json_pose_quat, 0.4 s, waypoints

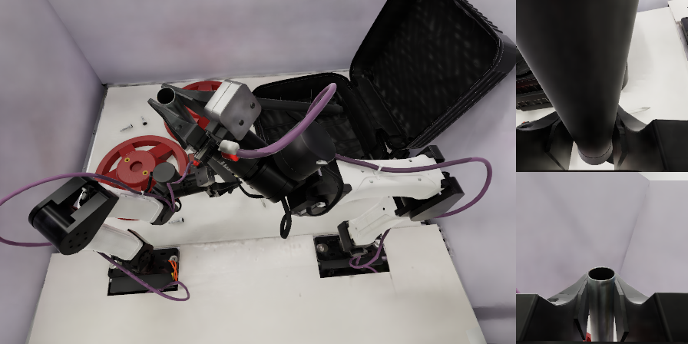R 72 75 600, 45 73 51, 73 -63 25, 24. L 194 14 151, 17 -98 3, -95 -17 -26, 35. Camera -200 -33 870, 49 -2 -87, -7 -100 -2
{"right": {"position": [0.072, 0.075, 0.600], "rotation": [0.305, -0.391, -0.301, -0.815], "gripper": 0.024}, "left": {"position": [0.194, 0.014, 0.151], "rotation": [0.388, 0.470, -0.512, 0.605], "gripper": 0.035}}

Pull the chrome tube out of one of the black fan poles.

{"right": {"position": [0.055, 0.056, 0.664], "rotation": [0.319, -0.370, -0.278, -0.827], "gripper": 0.000}, "left": {"position": [0.195, 0.013, 0.149], "rotation": [0.389, 0.473, -0.513, 0.602], "gripper": 0.000}}
